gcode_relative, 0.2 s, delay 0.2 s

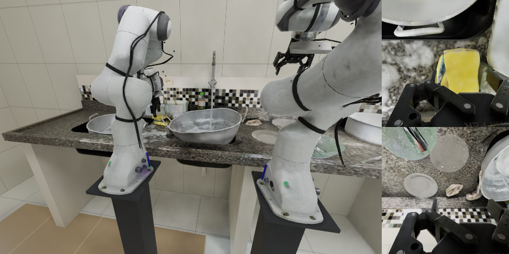R 345 -358 573, 46 1 -89, 0 100 1, 88. L 591 421 256, 20 -1 -98, 98 3 19, 88. Camera -538 -53 628, 91 17 -37, 18 -98 0

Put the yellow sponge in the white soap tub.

T2 G91 G1 X1.4 Y0.2 Z-5.9
